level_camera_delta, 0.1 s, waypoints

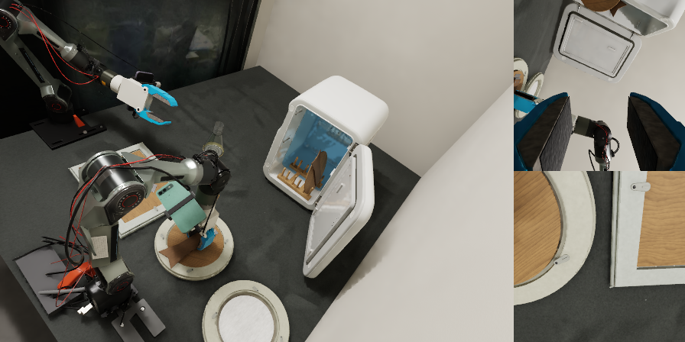R 44 829 500, 3 100 4, -69 -1 73, 38. L -118 635 824, 90 1 -45, 19 -91 38, 49. Camera 863, 19 69 70, 96 -27 0

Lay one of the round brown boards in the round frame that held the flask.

R498502500500500500482 L500501500500500501501
